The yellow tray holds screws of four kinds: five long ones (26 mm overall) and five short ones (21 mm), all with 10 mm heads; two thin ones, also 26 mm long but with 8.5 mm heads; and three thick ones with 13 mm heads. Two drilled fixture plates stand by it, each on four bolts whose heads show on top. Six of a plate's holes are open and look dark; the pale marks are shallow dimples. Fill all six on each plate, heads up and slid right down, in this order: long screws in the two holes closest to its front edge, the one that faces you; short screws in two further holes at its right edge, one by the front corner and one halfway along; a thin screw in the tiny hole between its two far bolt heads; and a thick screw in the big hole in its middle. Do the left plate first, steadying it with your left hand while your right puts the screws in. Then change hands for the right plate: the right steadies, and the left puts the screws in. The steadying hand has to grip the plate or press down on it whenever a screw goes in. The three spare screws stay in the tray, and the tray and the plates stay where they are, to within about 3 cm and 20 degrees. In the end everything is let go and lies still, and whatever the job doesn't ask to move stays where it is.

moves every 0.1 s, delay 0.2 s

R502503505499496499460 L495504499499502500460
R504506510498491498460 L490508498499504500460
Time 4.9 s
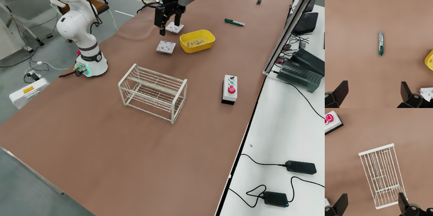C554 R505605415496600498437496423088e405551476 L638596640500600496447496415088e539553704

R509513524496481496460 L476520495496509501460
R513518534494473495460 L466528493495514501460
R517525543492468495460 L457538492493516500460
R518528545490464495460 L453540491492518500460
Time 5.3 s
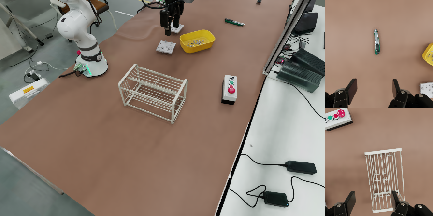C554 R509610424502600493460494409057e400550480 L630603638497600492436492423053e532551707

R518529545489463495466 L451542491492518500460
R517528546489464496475 L453542492492518499468
R518528546489464498484 L452542490492518499478
R520528546489464498494 L451542490491518499489
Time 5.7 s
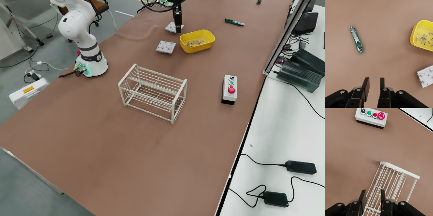C554 R517621445515597482514480403020e392549485 L610620634493598483418485445011e516549715

R520528546488464499500 L453542491491517498500
R519527546488465499500 L454542491491517497500
R519527547488465500500 L453542491491517497500
R521528546489465501500 L453542490491517497500
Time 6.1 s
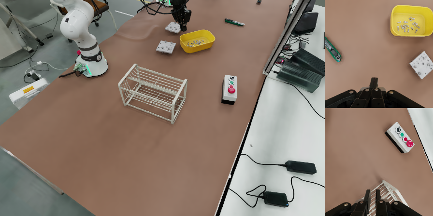C554 R526633466527594477562465430014e391549487 L589638630489596474406481471000e505550722

R521529546489466501500 L453543491491516497500
R522528546489466501500 L453543490490516496500
R520529547489466501500 L454543490490515496500
R521529547490466501500 L455543490491515496500
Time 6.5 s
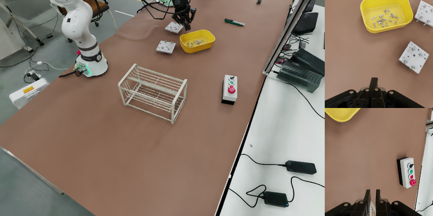C554 R534645486537590479588459478014e398550488 L568656626485592465401484499000e501552729

R522529548490466500500 L456544490491515495500
R522529547490466500500 L456544490491514495500
R522529548491467499500 L459545491491512496500
R522529548491468499500 L462543491492511496500
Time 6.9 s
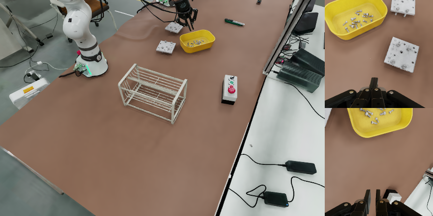C554 R543658507545588487586461532014e410552490 L549675622482589457403492523000e506551730

R523530548491468497500 L471538491494508497500
R523531548491468497500 L476533492495505497500
R523532547492469496500 L485523493496503498500
R523532547492470495500 L489521497
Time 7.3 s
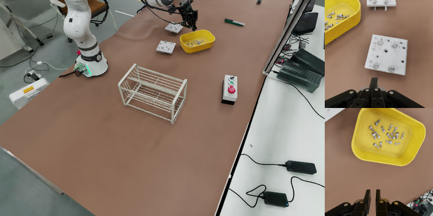C554 R551672528552586499558466574014e425559493 L535691619480586452407498536000e515549718

R521531544493474494500 L495512498
R519531539494479494500 L498507498
R516525529495486495500 L500502499
R512521521497493497500
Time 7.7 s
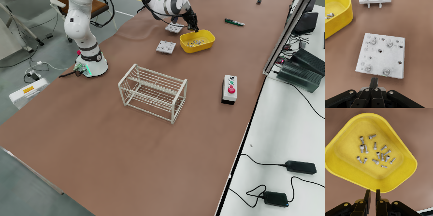C554 R559686547555582511521473594014e440569497 L532697618480585451407500537000e518549708

R507512510
R503506504
hold
hold
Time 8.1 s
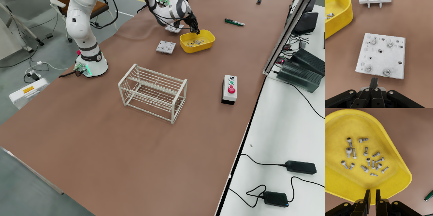C554 R562692553557582513515475596014e445575502 L532697618480585451407500537000e518550708

hold
hold
hold
hold
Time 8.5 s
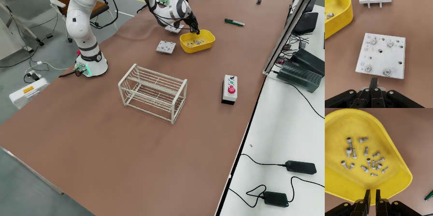C554 R562692553557581513515475596014e446575502 L532697618480585451407500537000e518550707

R500514501 L497505492
R500528501 L493510485
R499534502 L490513478
R501527502 L489512477
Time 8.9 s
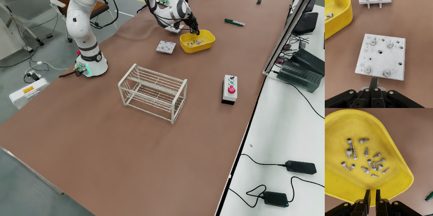C554 R561698553556582512515475596014e447578504 L530699615480585451407500537000e518550703

R500518501 L491510482
R499517501500501500500 L494511488
R500515501 L499510495
R501512501 L500508498
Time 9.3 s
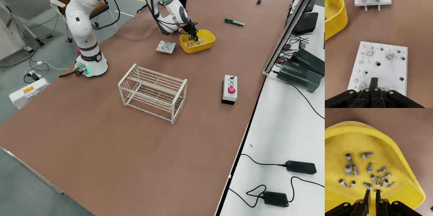C554 R561708553557582512515475596014e450584511 L526704608480585451407500537000e520553692

R501509501 L501505500
R500509502 L501503499
R501506502 L501502499
R501505502 L500502500
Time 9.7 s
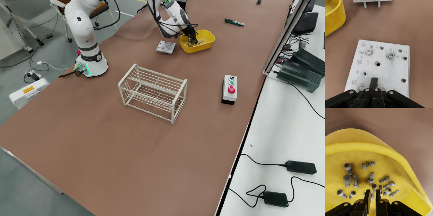C554 R561713554557582512516475596014e451588515 L526707607481585451407500537000e521554688

R501503501 L500502500
R501502500 L500502500
R500502500
R500502499
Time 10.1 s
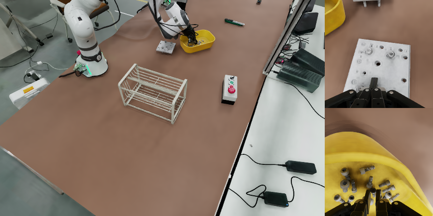C554 R561714555557582512516475596014e451590517 L526708608481585451407500537000e521554688

hold
hold
hold
hold
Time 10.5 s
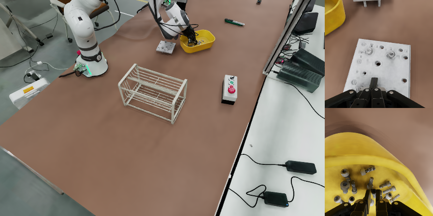C554 R561715554557581512516475596014e451590517 L526708607480585451407500537000e521554687

hold
R500501500
R500502500
R500502500
R500503500
R500503500
R500503500
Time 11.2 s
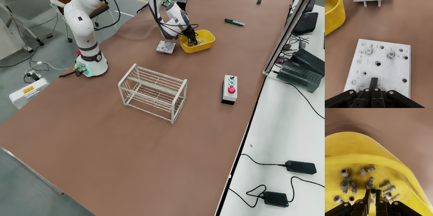C554 R561715554557581512516475595014e452591517 L526708607480585451407500537000e521554687

R499503500
R499503500
R499503500
R499503500
R499503500
R499503500
R499503500
R499503500
R499503500
R499503500
R499503500
R499501500
R500499500 L500501500
R500500500500500500486 L500502500
R500500500500500500486 L500502501
R499500500500500500488 L500502501
R499499500500501500491 L500502501
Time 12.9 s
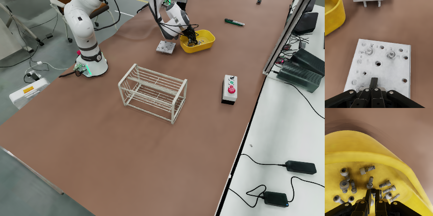C554 R561715554557581512516475595009e452591517 L526708607480585451407500537000e521554687

R499493500500501500491 L500502501
R499487501500500500491 L500502501
R494472505503502502491 L500502501
R490462507506504504491 L500502501
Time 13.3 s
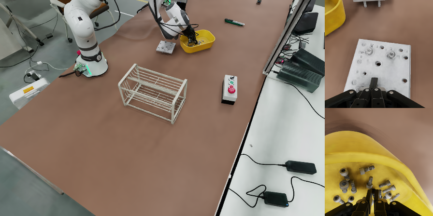C554 R561713555557581512516474595009e451588514 L526708607480585451407500537000e521554687

R480462514512507508491 L500502501
R474470520518510512491 L500502501
R469482525522512516491 L500502501
R470484525523513518491 L500502501
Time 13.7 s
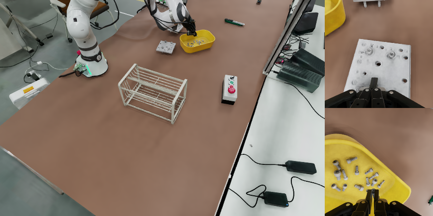C554 R555698561551584521530460586009e448579500 L526708607480585451407500537000e521554687

R467488528524514521491 L500502501
R465491532525516523491 L500502501
R463496535525517526491 L500502501
R460499536525517528491 L500502501
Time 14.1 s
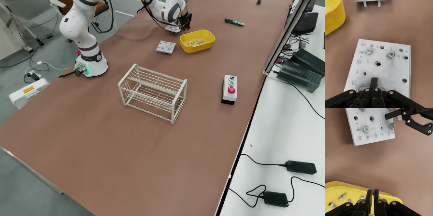C554 R542693573533584542563447557009e450579484 L526708607480585451407500537000e521554687

R460501536524517530491 L500502501
R461504535523516531491 L500502501
R463508534520514530491 L500502501
R466510532517512529491 L500502501
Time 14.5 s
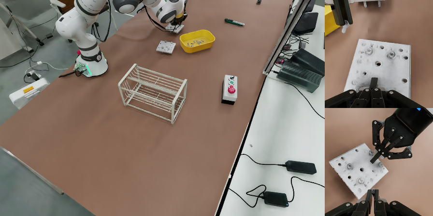C554 R525695588511575565594470519009e456589470 L526708607480585451407500537000e521554687

R474512524511508521491 L500502501
R481511519508504513491 L500502501
R491507510503502505491 L500502501
R496504505 L500502501
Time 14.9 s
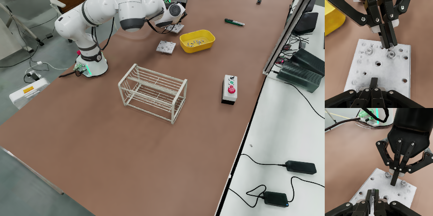C554 R514701599498564577600500502009e461603465 L526708607480585451407500537000e521554687

L500502501
L500502501
L500502501
L500502501
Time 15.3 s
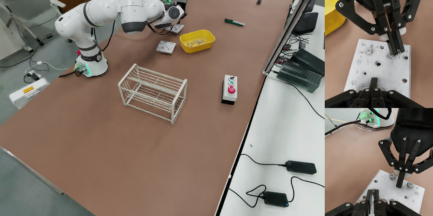C554 R513702600498563578600501502009e462606465 L526708607480585451407500537000e521554687

L500502501
L500502501
L500502501
L500502501
L500502501
L500502501
L500502501
L500502501
L500502501
R500501507 L500503502
R500502515 L500504503
R501504523501500501491 L500505504
R503505526 L500506506
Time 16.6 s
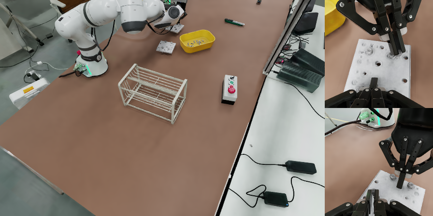C554 R512702602497563578600501503009e463606467 L526708607480585451407500537000e521554687

R503506518500500500491 L500506506
R503504512 L500506505
R502504503 L500506506
R502506498 L500506506
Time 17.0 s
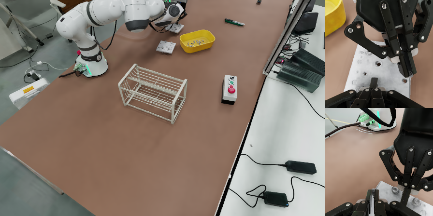C554 R512703610497563578600501503009e465608473 L526708607480584450407500537000e521554688

R499505498 L500506506
R497503502 L500506506
R500501502 L500506506
R504501500 L500506506
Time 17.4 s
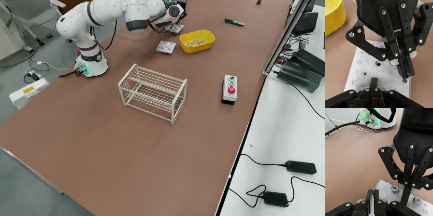C554 R512705610497563578600502503009e465608473 L526708607480584450407500537000e521554688

R503502500 L500506505
R498502503 L500506506
R500502502 L500506506
R504502499 L500506506
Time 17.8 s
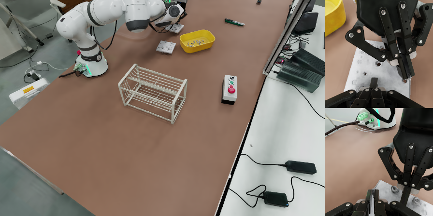C554 R512705610497563578600502503009e465609474 L526708607480584450407500537000e521554688

R503503500 L500506506
R498502503 L500506506
R500502503 L500506506
R504502500 L500506506
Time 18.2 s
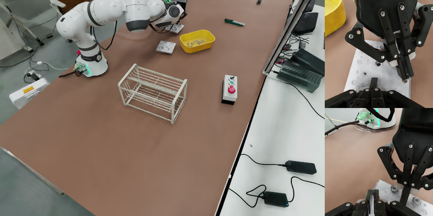C554 R513705611497563578600501503009e465609474 L526708607480584450407500537000e521554688

R504503498 L500506506
R500503500 L500506506
R500503500 L500506506
R500502500 L500506506
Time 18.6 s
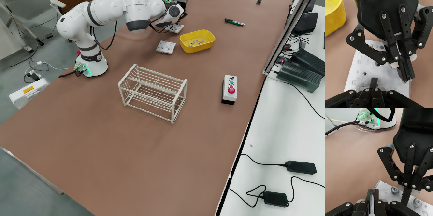C554 R513705611497563578600502503009e465609474 L526708607480584450407500537000e521554688

R500502500 L500506506
R500502500 L500506506
L500506506
L500506506
L500506506
L500506506
L500506506
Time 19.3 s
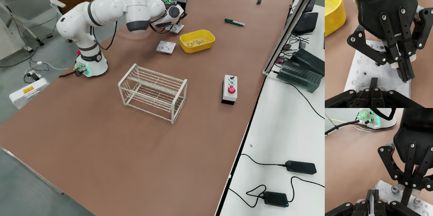C554 R513706611497563578600501503009e465610474 L526708607480584450407500537000e521554688

L500506506
L500506506
L500506506
L500506506
L500506506
R500501500 L500506506
R500502500500499500514 L500506506
R500503500500499500505 L500506506
R500502500500500500505 L500506506
L500506506
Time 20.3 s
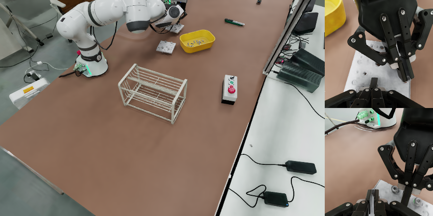C554 R513707611496563578600502503017e465610474 L526708607480584450407500537000e521554688

R501493497 L500506506
R502488492500499499500 L500506506
R510481476495495490500 L500506506
R517479463490491481500 L500506506
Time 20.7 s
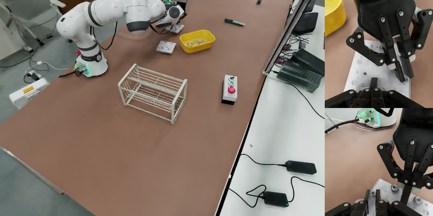C554 R514705609497563578600501503014e464607474 L526708607480584450407500537000e521554688

R522481455483487475500 L500503503
R524486454480483471500 L500501500
R528491455478481471500
R527494455477480472500
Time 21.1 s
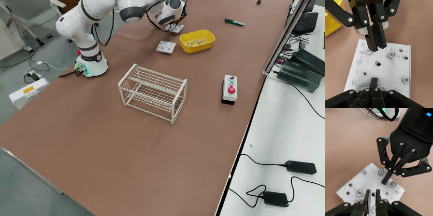C554 R524697592509577563591468527014e457591473 L526708607480585450407500537000e521554688

R527497456475479474500
R528497457474478475500
R529499457472477477500
R530501456471478478500
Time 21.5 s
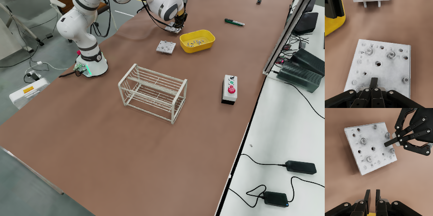C554 R536695572527589537558454568014e449577481 L526708607480585451407500537000e521554687

R530504457470478481500
R529506459469478483500
R529511461471480487500
R527515463474482489500
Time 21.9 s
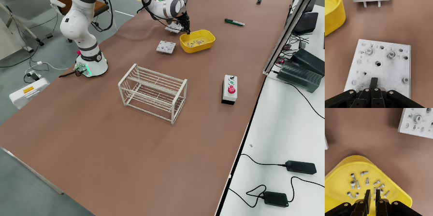C554 R548696553545589508518482597014e445573491 L526708607480585451407500537000e521554687

R519521475483489494500
R513523486491495496500
R506515496497498499500
R503507500
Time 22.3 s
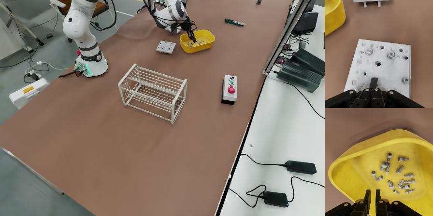C554 R557705541554584493499509600014e448577495 L526708607480585451407500537000e521554687

hold
hold
hold
hold
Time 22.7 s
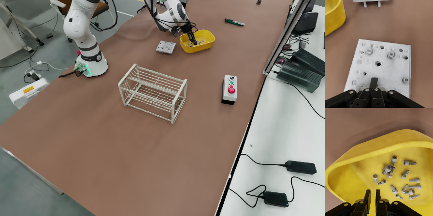C554 R557706541554584493499509600014e450579496 L526708607480585451407500537000e521554687

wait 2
R499506500500499500500
R499513500
R500515499
R502512500
R501508500
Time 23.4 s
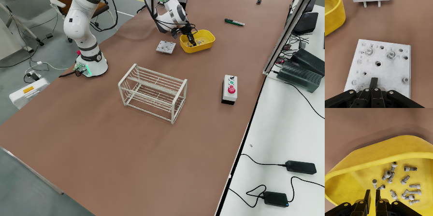C554 R557711540554584493498509600014e451581496 L526708607480585451407500537000e521554687

R500509500
R501507500
R502505500
R501503500
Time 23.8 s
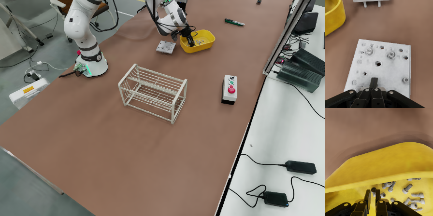C554 R557714540554584493498509600014e453583497 L526708607480585451407500537000e521554687

R500503500
hold
hold
hold
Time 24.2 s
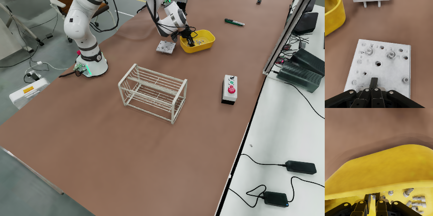C554 R557715540554584493498509600014e454584497 L526708607480585451407500537000e521554687

hold
R501501500500499500486
R500501500500499500486
R500501500500500500488
R500500499500500500491
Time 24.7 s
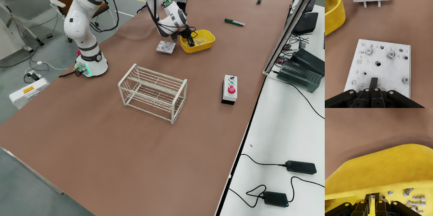C554 R557715540554584494498509600009e454584497 L526708607480585451407500537000e521554687

R499493500500500500491
R498486501500500500491
R491470509506503504491
R484460517511506508491
